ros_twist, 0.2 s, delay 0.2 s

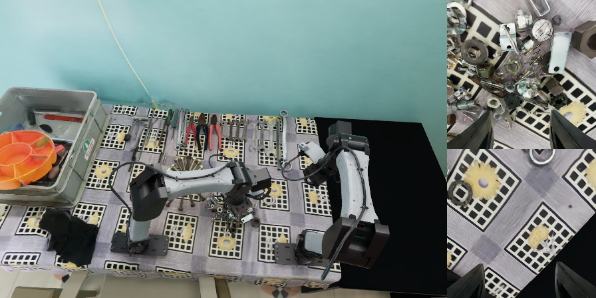R 224 -301 184, 12 11 -99, 63 -78 -1, 57. L 134 -40 92, 1 0 -100, -82 -58 -1, 46. Camera -179 -10 977, 53 2 -85, 6 -100 1

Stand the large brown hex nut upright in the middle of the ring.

right_twist: {linear: {x: 0.000, y: 0.000, z: 0.000}, angular: {x: 0.00, y: 0.00, z: 0.00}}
right_gripper: {position: 0.058}
left_twist: {linear: {x: -0.034, y: -0.114, z: -0.043}, angular: {x: 0.01, y: 0.00, z: -0.04}}
left_gripper: {position: 0.047}
